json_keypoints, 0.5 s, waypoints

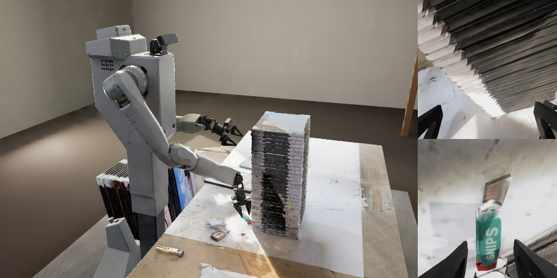R 538 120 28, 33 -17 -93, 72 68 13, 46. L 443 258 419, 93 2 -38, -12 -93 -34, 89. Camera 984 -1643 1142, -33 88 -34, 94 35 0
{"right": {"points": [498.5, 140.6, 139.0, 514.6, 97.6, 23.4, 562.0, 142.2, 32.0]}, "left": {"points": [331.7, 255.2, 464.5, 436.6, 206.6, 400.8, 449.2, 308.9, 437.8]}}

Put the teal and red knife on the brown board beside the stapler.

{"right": {"points": [499.6, 139.6, 124.8, 515.1, 96.5, 9.2, 562.3, 140.8, 17.4]}, "left": {"points": [331.7, 255.2, 464.5, 436.6, 206.7, 400.9, 449.2, 308.8, 437.8]}}
